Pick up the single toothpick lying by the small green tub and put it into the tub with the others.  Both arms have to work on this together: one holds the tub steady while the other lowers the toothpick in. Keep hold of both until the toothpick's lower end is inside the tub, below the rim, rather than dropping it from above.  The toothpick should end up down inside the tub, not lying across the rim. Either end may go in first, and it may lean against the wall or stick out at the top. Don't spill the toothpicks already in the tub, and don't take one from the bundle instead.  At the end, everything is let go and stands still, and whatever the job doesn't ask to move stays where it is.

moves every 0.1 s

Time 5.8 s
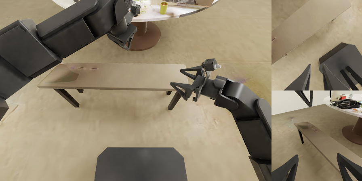C559 R538591320425528559562499579073e608594224 L491583350516597520579500438022e417547301

B520495500
B520495500
B520495500
B520495500
B520495500
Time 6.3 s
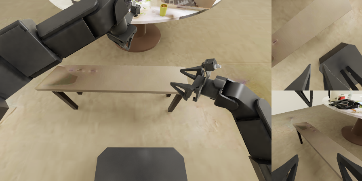C559 R538591320425528559562499579073e608594224 L491583350516597520579500438022e417547301

B520495500
B520494500
B520494500
B520494500
B520495500
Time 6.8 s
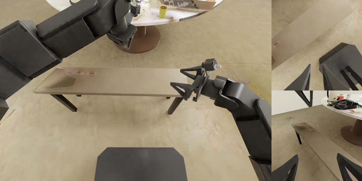C559 R538591320425528559562499579073e608594224 L491583350516597520579500438022e417547301

B520495500
B520495500
B520495500
B520495500
B520495500
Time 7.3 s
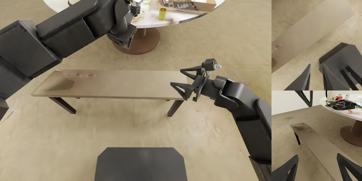C559 R538591320425528559562499579073e608594224 L491583350516597520579500438022e417547301

B520494500
B520494500
B520494500
B520495500
B521495500
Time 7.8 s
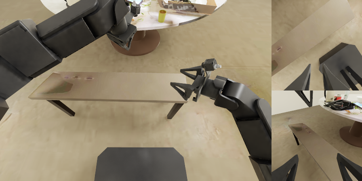C559 R538591320425528559562499579073e608594224 L491583350516597520579500438022e417547301

B520495500
B520495500
B520495500
B520495500
B520495500
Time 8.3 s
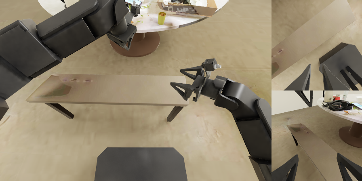C559 R538591320425528559562499579073e608594224 L491583350516597520579500438022e417547301

B520494500
B520494500
B520494500
B520495500
B520495500
